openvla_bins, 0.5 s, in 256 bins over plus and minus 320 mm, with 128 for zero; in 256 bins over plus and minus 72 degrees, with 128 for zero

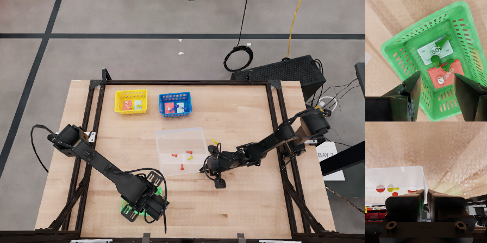R 85 214 1004, -76 37 53, 13 89 -43, 2. L -143 295 896, 0 41 91, -56 76 -34, 28. Camera 1036, -1 -41 -91

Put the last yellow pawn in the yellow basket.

128 128 128 128 128 128 0 145 120 135 128 123 104 93
